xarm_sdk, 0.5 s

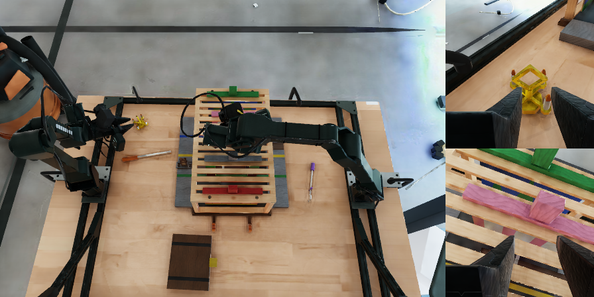R 169 -27 215, 72 5 -69, 28 -94 21, 36. L 246 368 59, 51 -74 -43, -82 -57 0, 24. Camera -297 12 1047, 41 1 -91, 2 -100 0
right.set_servo_cartesian([169.5, -26.9, 215.1, 163.0, -43.6, 28.2])
right.set_gripper_position(378)
left.set_servo_cartesian([245.9, 368.4, 59.0, 179.6, -64.5, -55.0])
left.set_gripper_position(252)

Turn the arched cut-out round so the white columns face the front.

right.set_servo_cartesian([130.7, -25.8, 230.9, 163.5, -24.8, 54.4])
right.set_gripper_position(379)
left.set_servo_cartesian([245.7, 368.3, 58.9, 179.7, -64.6, -55.1])
left.set_gripper_position(259)
